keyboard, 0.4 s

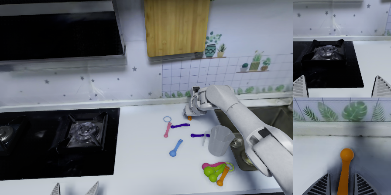R 211 782 784, -4 82 57, 100 0 6, 40. L -249 639 313, -3 39 92, 100 1 3, 119. Camera 807, -2 64 76, 100 3 0

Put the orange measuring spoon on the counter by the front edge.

R> f1 x40
